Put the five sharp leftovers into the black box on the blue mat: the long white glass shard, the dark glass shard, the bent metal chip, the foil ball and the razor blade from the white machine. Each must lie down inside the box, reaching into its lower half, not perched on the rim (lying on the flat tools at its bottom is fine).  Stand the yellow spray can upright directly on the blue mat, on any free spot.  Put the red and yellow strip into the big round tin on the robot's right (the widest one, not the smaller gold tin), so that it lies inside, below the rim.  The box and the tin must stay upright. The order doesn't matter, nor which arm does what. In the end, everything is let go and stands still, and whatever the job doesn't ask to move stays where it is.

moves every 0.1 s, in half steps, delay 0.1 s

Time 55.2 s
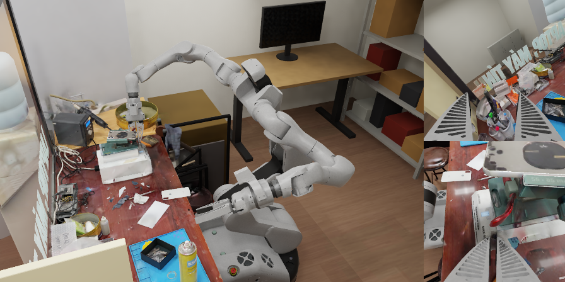C534 R394788673507588452401499484011e466687734 L486713465406528481499554584098e625715540 E500527

R500482513
R499474516
R496472518
R494470517
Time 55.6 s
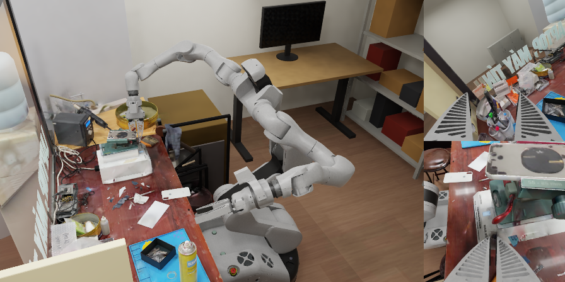C534 R394785674507588452401499484011e467686734 L486713465406528481499554584098e625715540 E500527

R494470517
R496472520
R496472520
R498482512
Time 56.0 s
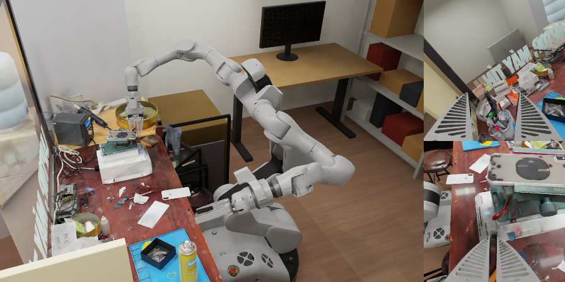C534 R394779677507588452401499484011e468685735 L486713465406528481499554584098e625715540 E500527

R498492506
R501498503
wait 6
R497492503500502500500e503496503
R484470510499512502500e510490507
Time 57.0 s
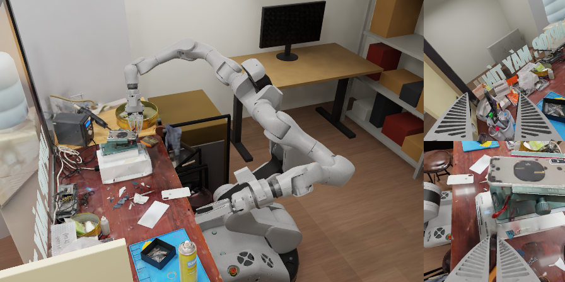C534 R393778678507588453401499485011e468684735 L486713465406528481499554584098e625715540 E500527

R469442517497524503500e520484515
R458412520492532504500e529482520
R458390520488538505500e535482522
R467380519485542501500e542484526
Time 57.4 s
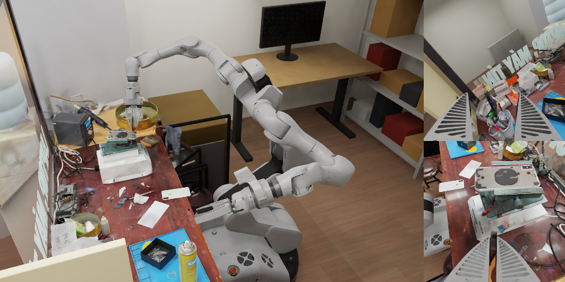C534 R388767683498587451400499502011e472682738 L486713465406528481499554584098e625715540 E500527

R475372511481544500500e543490524
R488374505478540497500e543496524
R499378496476536496500e538502521
R507394490476530496500e532506517
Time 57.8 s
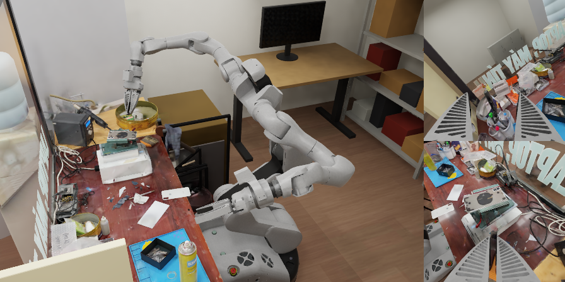C534 R385745687484581444405503531011e480680743 L486713465406528481499554584098e625715540 E500527

R511408485476522496500e525508512
R509428484480516496500e517506507
R508456488488508498500e509504505
R505480491494502500500e506502502
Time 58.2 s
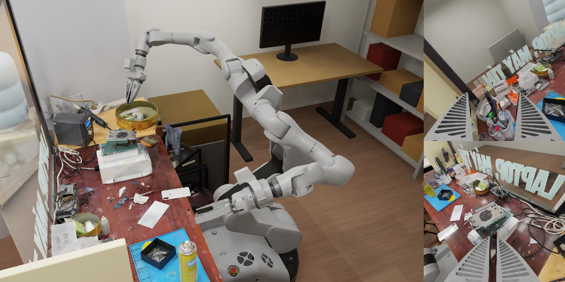C534 R387730685478574437411511544011e485681745 L486713465406528481499554584098e625715540 E500527

R502488494
R501494496
R501496496
R501496496
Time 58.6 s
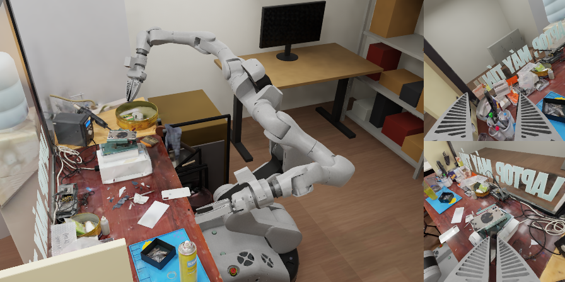C534 R387728685478573436411512544011e485682745 L486713465406528481499554584098e625715540 E500527

R501498496
hold
hold
hold
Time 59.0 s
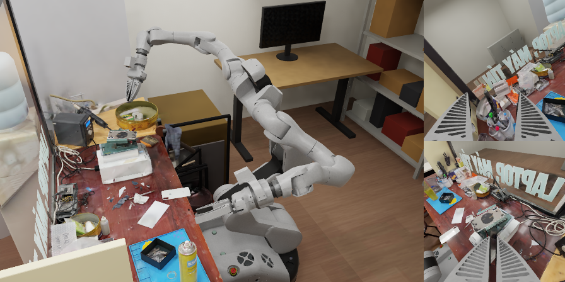C534 R388728684478573435411512544011e485682745 L486713465406528481499554584098e625715540 E500527

B501503505
B502507511
B502512516
B503516519
B503518520
B503519520
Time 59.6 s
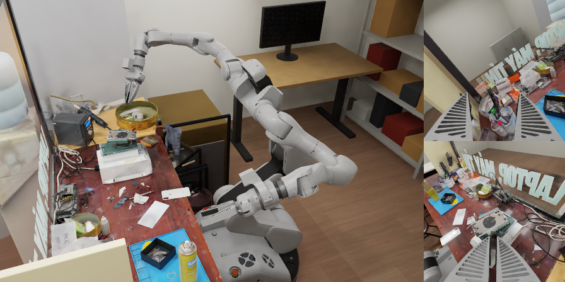C534 R387728678480573434410512541011e483682742 L491713462407528478497554584098e628715540 E500527

B503519519
B504519519
B504519519
B504519520
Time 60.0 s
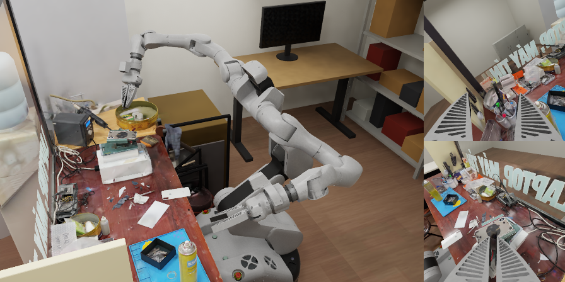C534 R386728667483573434408512538011e479682735 L499713456408528474493554584098e632715540 E500527

B504519520
B503519520
B503519519
B503520519
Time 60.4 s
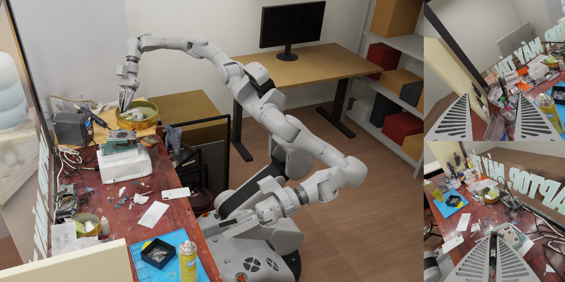C534 R385728656485573433407512534011e475682728 L507713450409528471490554584099e637715539 E500527

B504520519
B504520520
B504519520
B504519520
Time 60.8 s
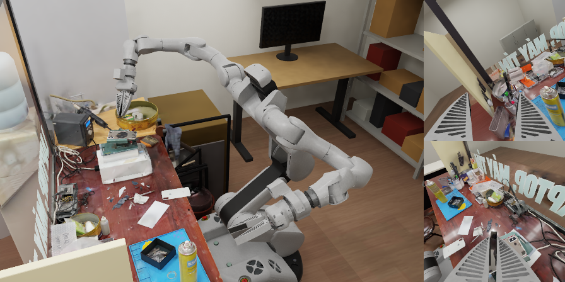C534 R385728646488573432405512530011e472682721 L515713444410528467486554583099e641715539 E500527

B503519520
B503519519
B503519519
B504519519
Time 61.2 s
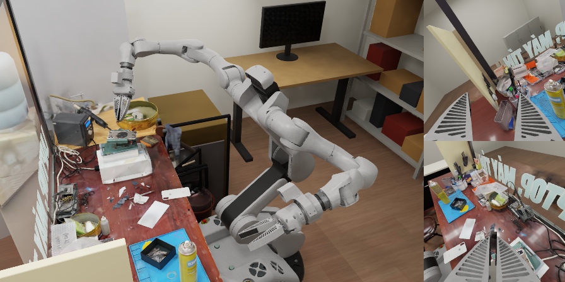C534 R385728635491573432404512526011e470682714 L523713439411528463483554583099e646715539 E500527

B504519520
B504519520
B504519520
B503515514
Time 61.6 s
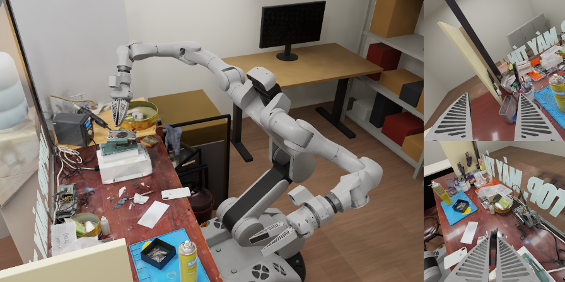C534 R386728624494573432403512522011e467682707 L532713435413528460480554582099e650715539 E500527

B502511508
B502506504
hold
hold
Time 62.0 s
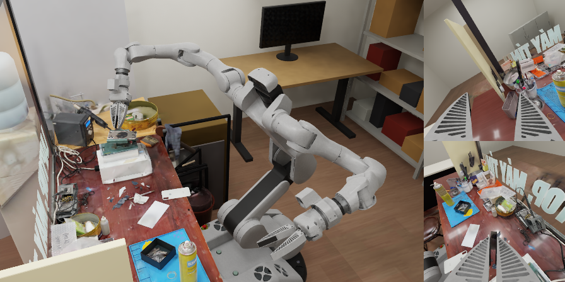C534 R387728618495573432403512520011e466681702 L537713432414528458478554581099e653715539 E500527

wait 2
R494498501502502501500e498492499
R482496505508504503500e496480495
R467492510513506506500e489464488
R453496510519508507500e484450480
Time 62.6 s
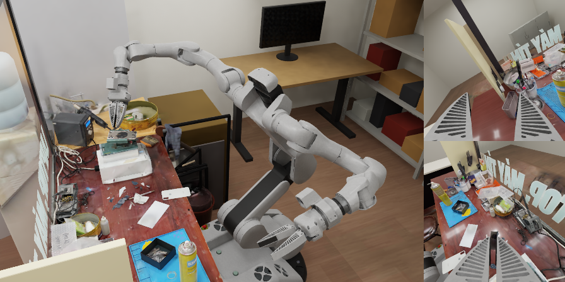C534 R384726618493574434403510522011e465678701 L537713432414528458478554581099e653715539 E500527

R441492503523508512500e477438466
R437496483527504513500e467432448
R438500453529500514500e458432425
R444518417532496513500e448438403
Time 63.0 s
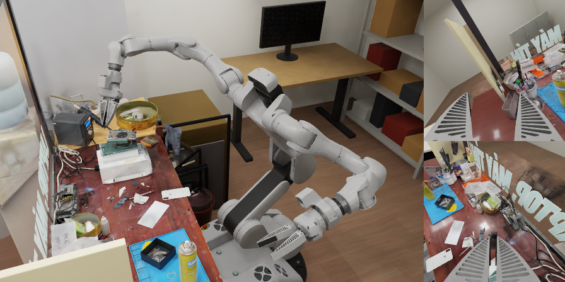C534 R372723616482582446404497527011e460667693 L537713432414528458478554581099e653715539 E500527

R460538377532490513500e443454381
R483568337530482509500e439474361
R516602304526476504500e442498345
R555632279521472501500e448526336
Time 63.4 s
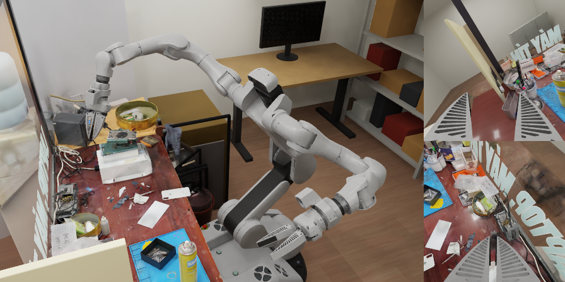C534 R365728588478589459403483517011e450659670 L537713432414528458478554581099e652715539 E500527

R599660267517468496500e459552334
R641682272512468489500e473572334
R601624368509480489500e487552397
R620620379506480487500e498560406
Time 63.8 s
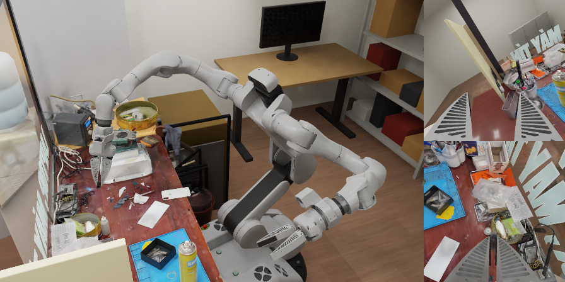C534 R384755544487592463401485496011e443667639 L537713432414528458478554581099e652715539 E500527

R669636345501476484500e507580390
R719660341502474478500e518596383
R714644373502478478500e524592399
R688614409501482479500e528578423
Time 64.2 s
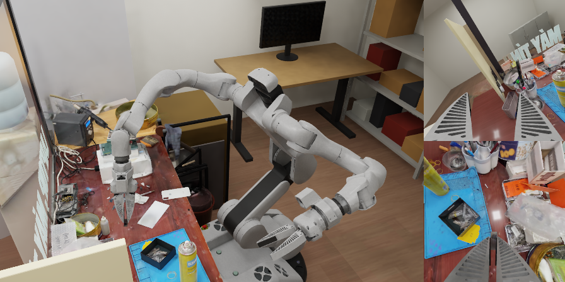C534 R417779515503593463402496482011e444680620 L537713432414528458478554581099e652715539 E500527

R649582438501488484500e524560447
R594550465500492488500e516538468
R542524486500496496500e509518487
R513508494
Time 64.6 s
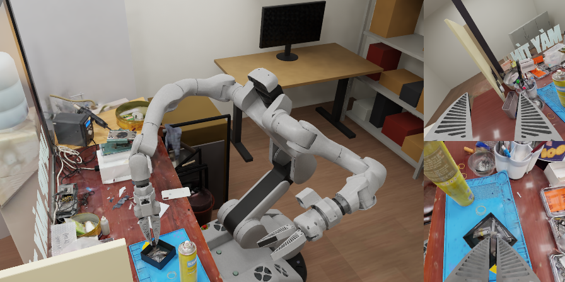C534 R441792504514592464404505474011e448691609 L537713432414528458478554581099e653715539 E500527

R507502497
R506504499
R506504499
R506502499
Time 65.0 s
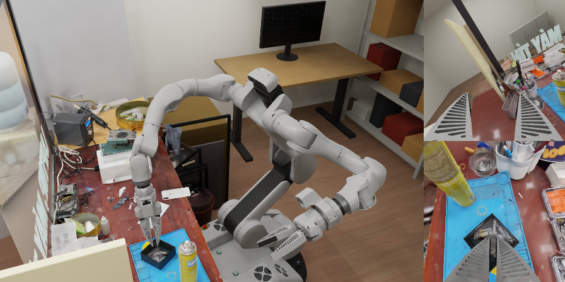C534 R442793503514592464404505474011e448691609 L537713432414528458478554581099e653715539 E500527

hold
hold
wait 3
R500512500
R500524500
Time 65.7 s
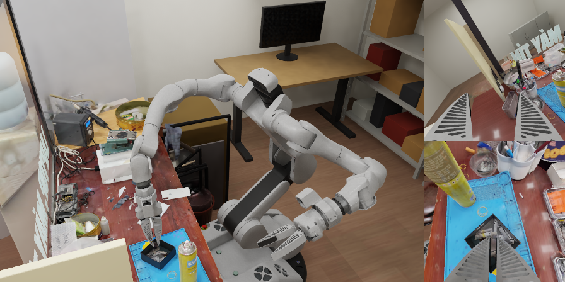C534 R442793503515592464404505474011e448692609 L537713432414528458478554581099e653715539 E500527

R498530499498502499500
R497532498
R496532500
R496534500
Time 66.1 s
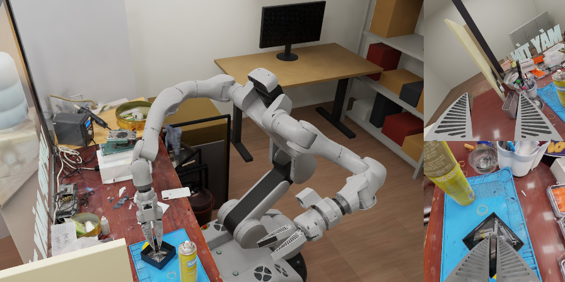C534 R443798503515592463404506474011e448695609 L537713432414528458478554581099e653715539 E500527

R496532500
R496528500
R496522500
R496512500500500500510
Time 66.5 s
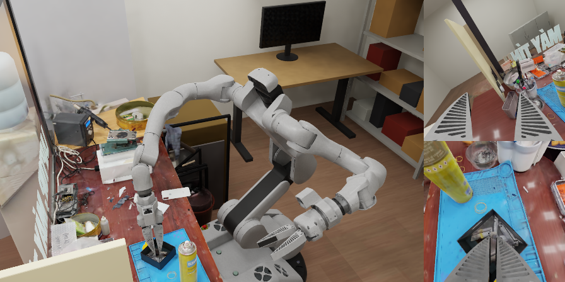C534 R443804503515592463404506474011e449698608 L537713432414528458478554581099e653715539 E500527

R496506500500500500510
R496502500500500500507
hold
hold
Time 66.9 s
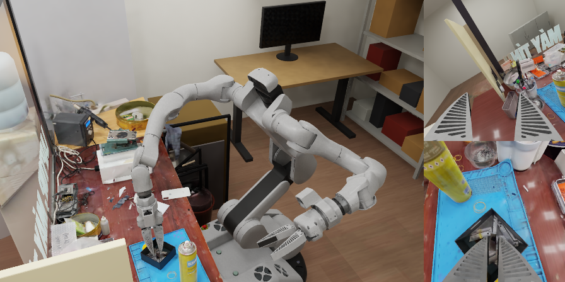C534 R443805503515592463403506474019e449699608 L537713432414528458478554581099e653715539 E500527

hold
R499488502500500500513
R499476502500500500513
R498466499500500500507
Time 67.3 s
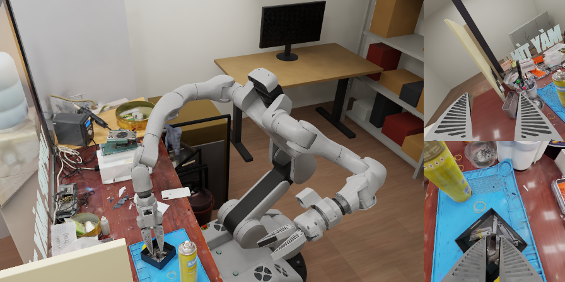C534 R442804503515592463404506474028e449699608 L537713432414528458478554581099e653715539 E500527

R499462497
R502462497
R502462497
R502460497
